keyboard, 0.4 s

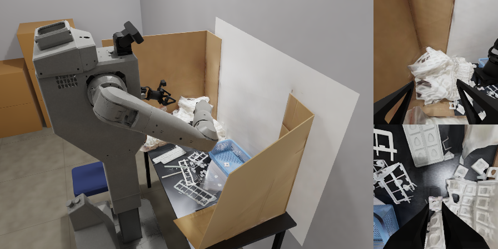R 53 1078 1432, -18 98 -8, -40 0 92, 26. L -97 905 1622, 86 36 35, 38 0 -93, 89. Camera 1138, 0 56 83, 100 0 0

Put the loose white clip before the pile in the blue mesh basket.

R> d18 r21 s17 e4 x11
